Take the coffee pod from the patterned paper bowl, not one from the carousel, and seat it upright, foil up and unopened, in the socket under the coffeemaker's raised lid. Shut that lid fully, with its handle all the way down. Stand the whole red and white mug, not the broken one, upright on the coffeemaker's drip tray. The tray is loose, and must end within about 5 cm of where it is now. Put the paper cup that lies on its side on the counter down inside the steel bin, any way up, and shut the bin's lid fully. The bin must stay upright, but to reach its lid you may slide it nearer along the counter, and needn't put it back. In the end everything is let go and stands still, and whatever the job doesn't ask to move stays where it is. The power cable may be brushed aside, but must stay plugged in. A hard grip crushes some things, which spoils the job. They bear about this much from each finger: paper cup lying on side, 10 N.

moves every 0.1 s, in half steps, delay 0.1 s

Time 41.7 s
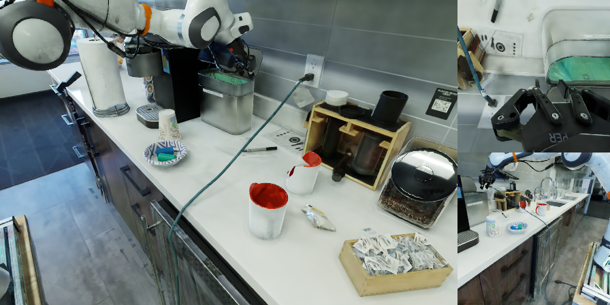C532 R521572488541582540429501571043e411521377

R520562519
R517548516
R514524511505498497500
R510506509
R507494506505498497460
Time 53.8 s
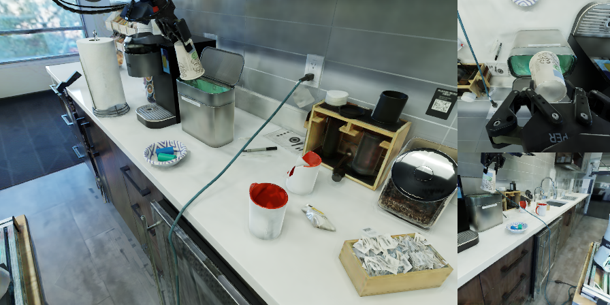C532 R468546475535589530435500576064e380489353

R540496524503494495500
R538496523503494495500
R534498520503494495500
R534498520503494495500
R533498518503494495500
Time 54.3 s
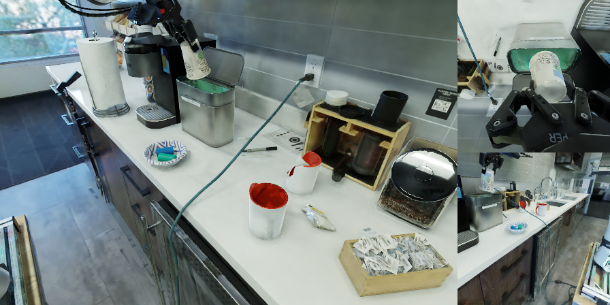C532 R473546477537588532435500576064e382490356

R533496518503494495500
R529496517503494497500
R524496514501494496500
R518496512500494498500
R514494511500494498500
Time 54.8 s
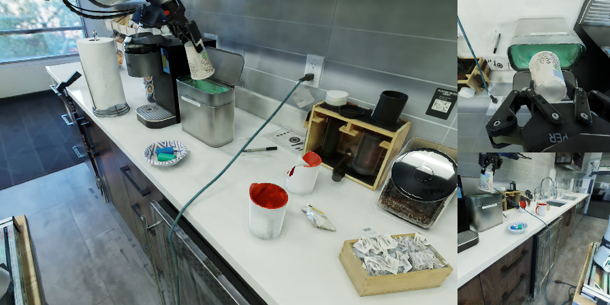C532 R476546478538587533435500576064e384491357

R514494509500494498500
R512494509500494498500
R510496509
R506498508
R501500506
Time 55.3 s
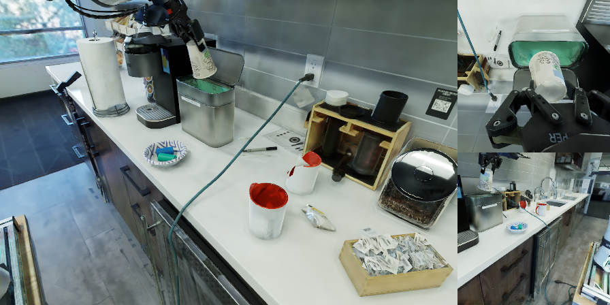C532 R478546479538586533433501575064e385492358

R497500505
R495500503
R496500501
R496500501
hold
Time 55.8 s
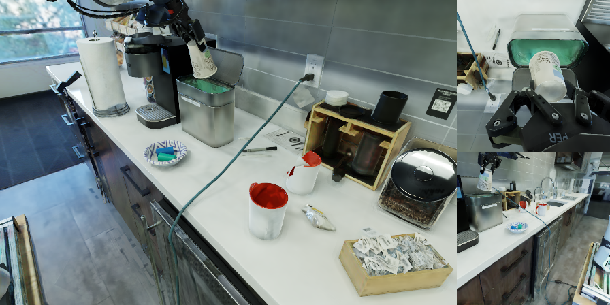C532 R478546480538586534433501574064e385492358

hold
hold
hold
R504530501494500507500
R508560502489500512500
R510558502489500512500
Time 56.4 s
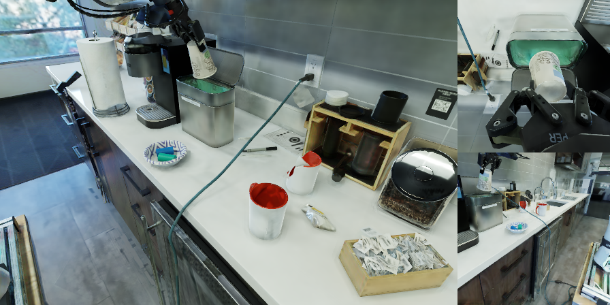C532 R477547480537587533433500574063e386493359

R513570507485500513500
R514576509482500516500
R510560509485500513500
R513566513486500515500
R515574516484500515500
